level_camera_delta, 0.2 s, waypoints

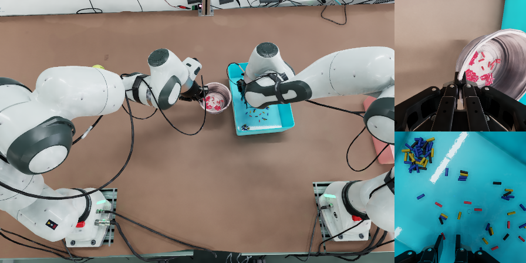R 202 1037 475, -3 100 -3, 59 -1 -80, 22. L -5 956 438, 35 94 3, 93 -35 9, 6. Camera 1069, -2 96 30, 100 2 0

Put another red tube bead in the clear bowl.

R497514511503499496499 L500500500500500500494
